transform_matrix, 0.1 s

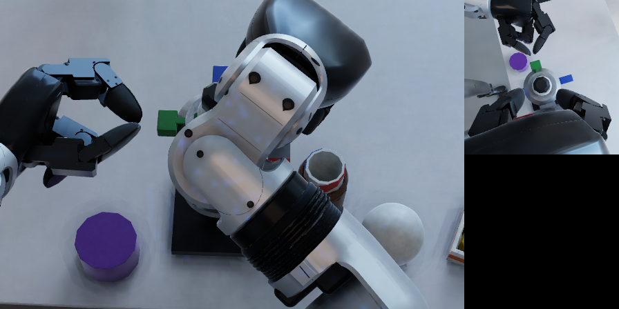R 382 0 244, 12 43 -90, 96 -29 -2, 40, tips -15 51 128, -16 100 125, -50 35 57. L 388 87 172, -2 -98 -18, 100 -1 -2, 5, tips 3 75 122, 5 86 128, 44 38 56. Camera 4 -1 863, 46 1 -89, 2 -100 0
right matrix: 0.270 0.956 0.116 0.382 0.855 -0.293 0.428 0.000 0.443 -0.017 -0.896 0.244; gripper: 0.040; thumb: -0.015 0.051 0.128; index: -0.016 0.100 0.125; middle: -0.050 0.035 0.057
left matrix: -0.013 1.000 -0.016 0.388 0.178 -0.014 -0.984 0.087 -0.984 -0.016 -0.178 0.172; gripper: 0.005; thumb: 0.003 0.075 0.122; index: 0.005 0.086 0.128; middle: 0.044 0.038 0.056

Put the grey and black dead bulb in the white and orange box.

right matrix: 0.260 0.958 0.121 0.382 0.859 -0.287 0.424 0.003 0.441 -0.006 -0.897 0.247; gripper: 0.037; index: -0.017 0.101 0.125
left matrix: -0.014 1.000 -0.017 0.387 0.178 -0.014 -0.984 0.087 -0.984 -0.017 -0.178 0.172; gripper: 0.003; thumb: 0.003 0.074 0.122; index: 0.005 0.087 0.128
